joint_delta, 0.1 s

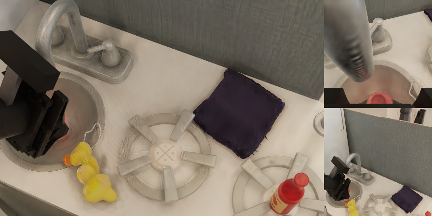R joints 54 102 29 -1 46 66, 222 147 -7, 69 -26 -67, -33 -94 2, 37. Camera 20 -119 655, 40 17 -90, 40 -92 0

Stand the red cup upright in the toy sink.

R500523498529499501490
